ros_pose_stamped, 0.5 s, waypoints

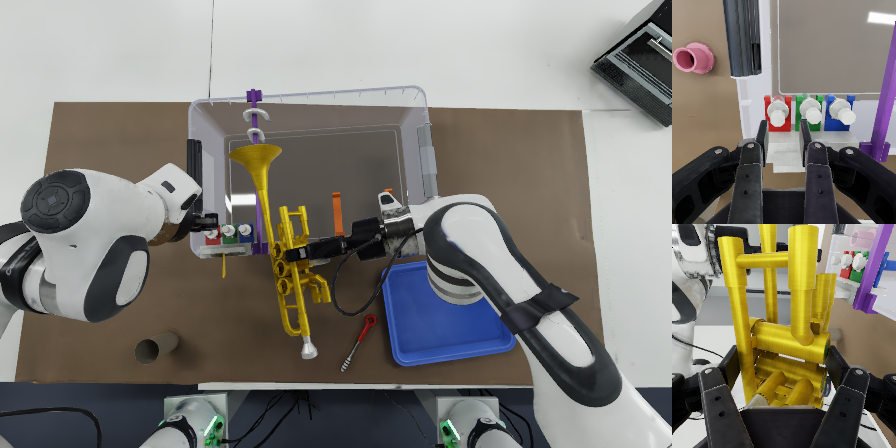R 478 74 309, -21 96 -18, 9 -16 -98, 76. L 538 285 227, 4 -2 -100, 8 -100 2, 30. Camera 460 4 891, 13 -1 -99, 1 -100 1
right_pose: {position: {x: 0.4780, y: 0.0741, z: 0.3089}, orientation: {x: -0.761, y: -0.103, z: 0.049, w: 0.639}}
right_gripper: {position: 0.0763}
left_pose: {position: {x: 0.5385, y: 0.2847, z: 0.2268}, orientation: {x: 0.999, y: 0.041, z: 0.022, w: 0.010}}
left_gripper: {position: 0.0296}

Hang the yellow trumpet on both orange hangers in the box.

right_pose: {position: {x: 0.4558, y: 0.0939, z: 0.2899}, orientation: {x: -0.748, y: -0.185, z: -0.038, w: 0.636}}
right_gripper: {position: 0.0362}
left_pose: {position: {x: 0.5105, y: 0.2398, z: 0.3045}, orientation: {x: 0.992, y: 0.014, z: 0.004, w: 0.127}}
left_gripper: {position: 0.0454}
